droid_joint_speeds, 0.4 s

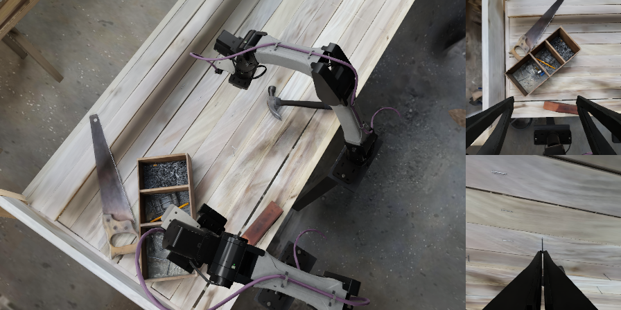R joints 1 125 102 -60 0 -10, 450 -226 83, 12 -1 -99, 19 -98 3, 2. L joints 12 74 90 -78 6 11, 277 270 314, 48 -1 -88, -1 -100 0, 90. Camera 162 256 1169, 15 -22 -96, -84 -55 0

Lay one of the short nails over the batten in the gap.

[-0.24, 0.09, 0.14, -0.05, -0.02, 0.46, 1.00, 0.00, 0.00, 0.00, 0.00, 0.00, 0.00, 0.00]
